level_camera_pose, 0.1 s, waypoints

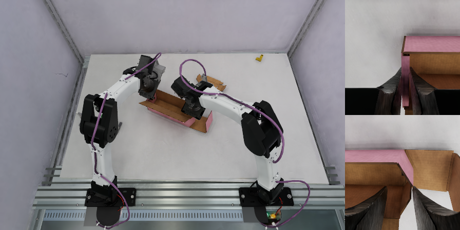R 56 874 507, 12 90 42, 88 11 -47, 37. L -133 886 611, 18 89 42, 89 3 -45, 9. Camera 946, -3 87 50, 100 4 0
R514718377512590542588511453037 L467721403518589542589503455009

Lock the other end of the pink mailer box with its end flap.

R516720376516590540588505452036 L470722400520590538588500453000
